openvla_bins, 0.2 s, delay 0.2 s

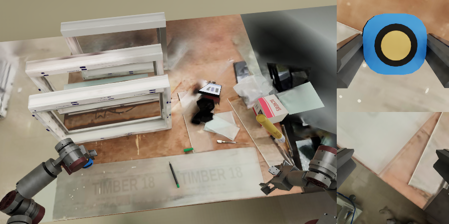R 418 272 1076, -3 22 97, 68 -71 18, 82. L -396 237 1234, -8 34 94, 87 -43 23, 58. Camera 1226, -2 -49 -87

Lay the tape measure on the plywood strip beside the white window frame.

128 128 128 128 128 128 255 119 125 131 129 126 128 53
